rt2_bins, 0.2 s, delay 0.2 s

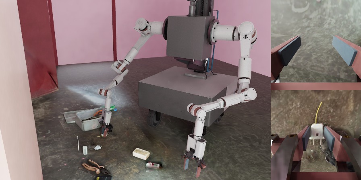R 516 -417 23, 16 -7 -98, -41 -91 0, 31. L 672 345 145, 9 -3 -100, -27 -96 0, 68. Base. Camera 1655 727 955, -75 -56 -34, -60 80 0

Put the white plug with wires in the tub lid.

0 132 114 157 129 129 124 255 128 128 128 128 128 128 29 128 128 128
